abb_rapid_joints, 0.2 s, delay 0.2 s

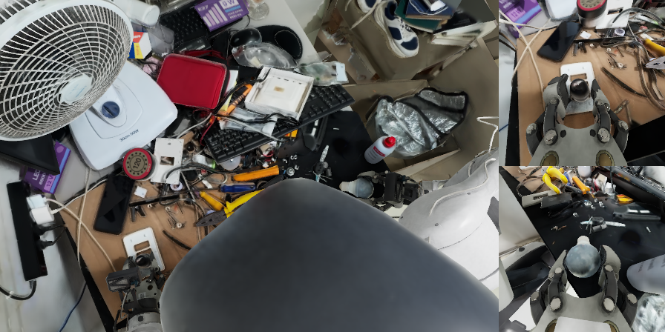R joints -60 -2 -31 -97 -39 14 -69, 117 -341 35, 72 59 -37, 64 -77 0, 55. L joints 120 -65 -84 -112 78 -9 -3, 327 209 45, 83 -37 -43, -42 -91 -3, 38. Camera 166 -6 1009, 18 -15 -97, -63 -78 0
T_ROB_R: MoveAbsJ [-60.2,-2.3,-30.6,-97.1,-38.8,14.0,-68.8], vmax, fine, tool0;
T_ROB_R: g_MoveTo 54.7;
T_ROB_L: MoveAbsJ [119.9,-65.1,-83.9,-112.0,78.2,-9.2,-3.5], vmax, fine, tool0;
T_ROB_L: g_MoveTo 38.2;

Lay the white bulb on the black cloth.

T_ROB_R: MoveAbsJ [-60.4,-2.9,-30.7,-96.3,-38.5,14.0,-69.2], vmax, fine, tool0;
T_ROB_R: g_MoveTo 30.5;
T_ROB_L: MoveAbsJ [119.6,-65.2,-83.7,-111.2,78.4,-9.2,-3.0], vmax, fine, tool0;
T_ROB_L: g_MoveTo 9.6;
